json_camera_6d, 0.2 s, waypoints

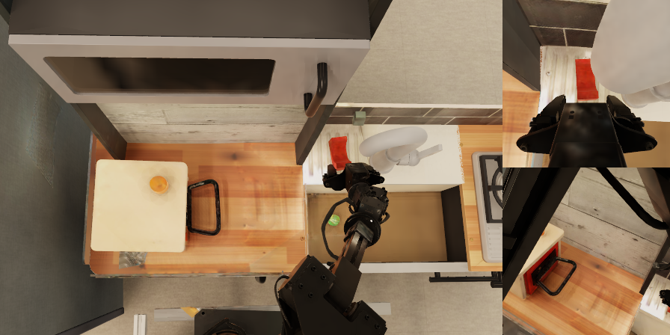R 173 7 825, -2 -37 93, 100 -6 0, 48. Camera 997, 5 -21 -98
{"arm": {"position": [0.173, 0.007, 0.825], "rotation": [-0.060, -0.928, -0.368, 0.998, -0.064, -0.002], "gripper": 0.048}}

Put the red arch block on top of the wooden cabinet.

{"arm": {"position": [0.174, 0.001, 0.842], "rotation": [-0.061, -0.924, -0.378, 0.998, -0.065, -0.004], "gripper": 0.049}}
